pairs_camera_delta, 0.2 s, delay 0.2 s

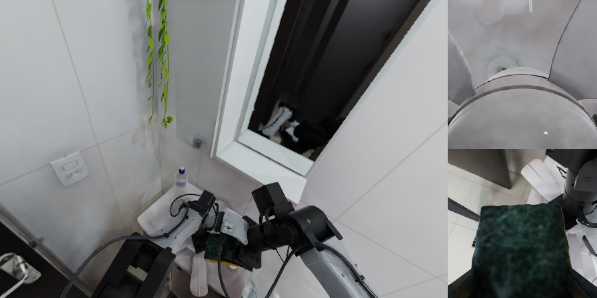R 12 266 469, -67 52 54, 17 -59 79, 57. L -89 354 714, 4 66 75, 35 70 -63, 97. Camera 763, 19 -77 -61

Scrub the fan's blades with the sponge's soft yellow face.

R: position x=+0 y=+0 z=+0 rotation rx=-0.1 ry=+0.0 rz=+0.0 grip=-15 | L: position x=-1 y=-40 z=-46 rotation rx=+0.1 ry=+0.8 rz=-0.6 grip=+1
